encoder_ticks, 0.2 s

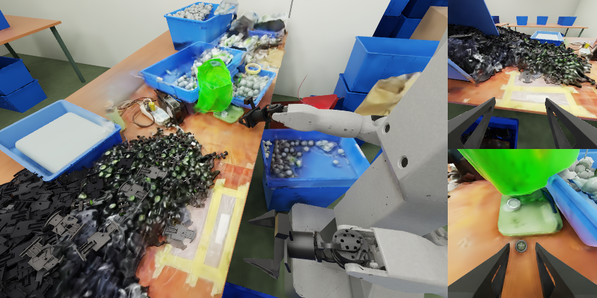R joints 8 -5 -6 97 -20 -31 -26, 563 -372 24, 73 -37 -58, -45 -89 0, 45. L joints -30 4 4 -126 3 26 1, 450 261 160, 94 2 -35, 1 -100 -3, 89. Camera 480 431 676, 15 -65 -74, -97 -22 0
2144,1992,1981,3150,1819,1694,1754,45,1706,2095,2091,617,2086,2345,2059,89

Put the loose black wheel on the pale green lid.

2138,1988,1981,3135,1817,1702,1763,46,1703,2096,2093,618,2088,2342,2061,89
